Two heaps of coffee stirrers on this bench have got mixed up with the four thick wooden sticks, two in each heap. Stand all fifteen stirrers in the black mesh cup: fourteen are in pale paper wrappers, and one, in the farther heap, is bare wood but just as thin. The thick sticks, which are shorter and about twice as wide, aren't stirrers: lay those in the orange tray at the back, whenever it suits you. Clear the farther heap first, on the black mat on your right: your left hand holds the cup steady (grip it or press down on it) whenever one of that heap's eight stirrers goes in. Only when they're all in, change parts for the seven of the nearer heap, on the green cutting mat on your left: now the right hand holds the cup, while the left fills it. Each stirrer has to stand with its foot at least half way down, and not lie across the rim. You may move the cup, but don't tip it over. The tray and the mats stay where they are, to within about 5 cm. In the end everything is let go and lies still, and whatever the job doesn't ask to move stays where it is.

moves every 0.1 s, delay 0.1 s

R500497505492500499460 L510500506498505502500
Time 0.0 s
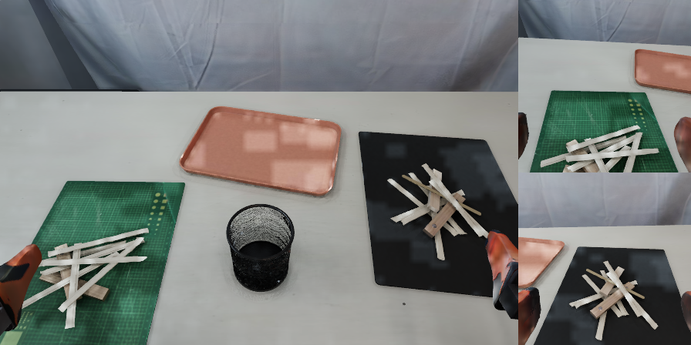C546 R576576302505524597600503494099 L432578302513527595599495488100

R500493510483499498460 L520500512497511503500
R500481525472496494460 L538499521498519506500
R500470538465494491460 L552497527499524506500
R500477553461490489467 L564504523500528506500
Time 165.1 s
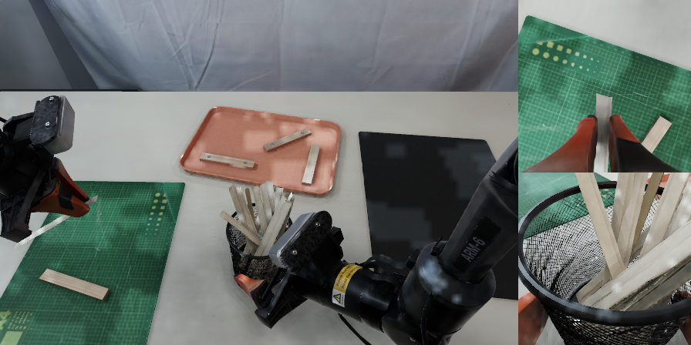C546 R503613321432545558565501576087 L447590326535591520527511404006

L546468505529487507496
L549465507531486497496
L551464507529487485496
L555461508527489477496
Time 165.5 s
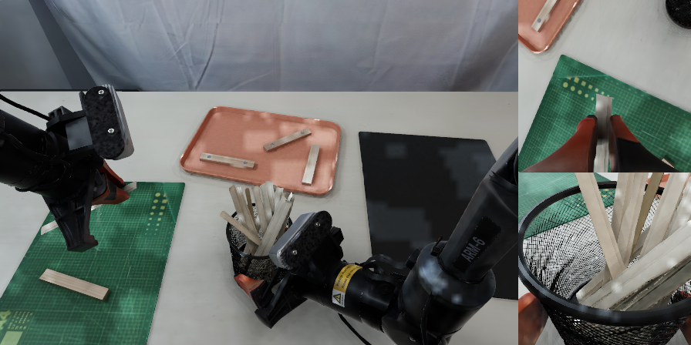C546 R503613321432545558565501576087 L463581325527582550538539416006

L557459507522492469496
L559457505518495463496
L561456502510499458496
L563456500503502455496
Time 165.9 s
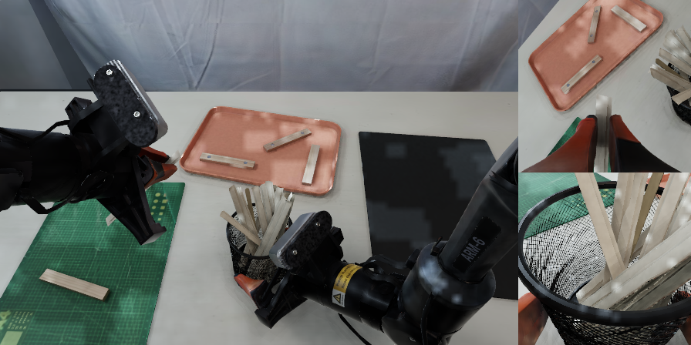C546 R503613321432545558565501576087 L480570327546558568560536429006

L555461501500504461496
L546472499494506468496
L550473496490510467496
L550495495487513469496
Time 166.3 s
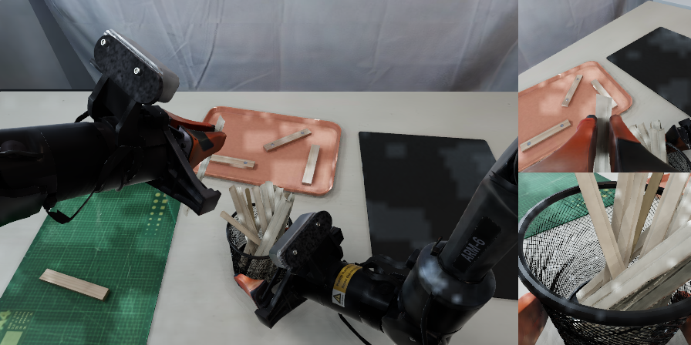C546 R503613321432545558565501576087 L495561327565539565568509427006

L547518495486515471496
L530539497491510482496
L515550497496505490496
L506547497501502495496
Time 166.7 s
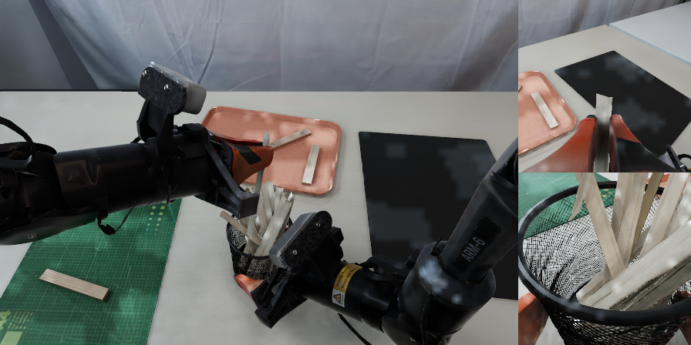C546 R503613321432545558565501576087 L505572326579531553559483421006

L504542497503501497496
L504534496504501497496
L505530495504501498496
L505516496503502498517
